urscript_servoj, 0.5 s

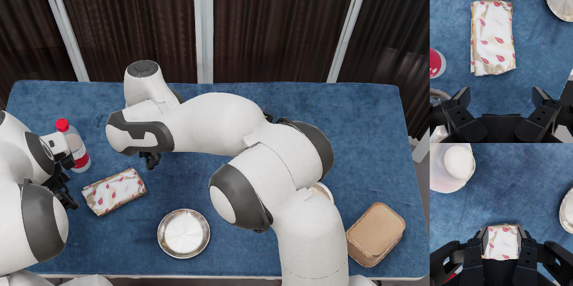R joints 25 26 13 -112 4 132 50, 464 128 105, -16 7 -98, -87 -49 10, 40. L joints 24 -6 -8 -155 -24 139 54, 362 315 109, -5 -28 -96, -88 -43 17, 85. Camera -204 -56 1359, 50 0 -87, 0 -100 0
servoj([0.4330, 0.4453, 0.2248, -1.9471, 0.0752, 2.2971, 0.8649]) # right
rq_move(136) # right
servoj([0.4265, -0.1120, -0.1392, -2.7119, -0.4231, 2.4260, 0.9369]) # left
rq_move(1) # left

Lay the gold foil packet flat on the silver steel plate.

servoj([0.4330, 0.4453, 0.2253, -1.9471, 0.0745, 2.2967, 0.8660]) # right
servoj([0.4265, -0.1120, -0.1398, -2.7125, -0.4231, 2.4284, 0.9366]) # left
rq_move(175) # left
